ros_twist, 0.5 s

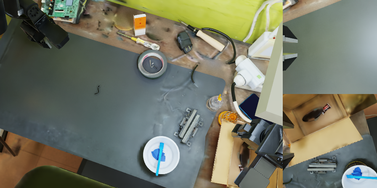R 316 -250 202, 9 9 -99, 26 96 11, 44. L 419 402 105, -1 -1 -100, -95 31 0, 20. Camera 157 -23 873, 25 10 -96, 36 -93 0

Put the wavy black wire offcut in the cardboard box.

right_twist: {linear: {x: 0.003, y: 0.138, z: -0.009}, angular: {x: 0.24, y: -0.03, z: -0.68}}
right_gripper: {position: 0.045}
left_twist: {linear: {x: 0.000, y: 0.000, z: 0.000}, angular: {x: 0.00, y: 0.00, z: 0.00}}
left_gripper: {position: 0.021}
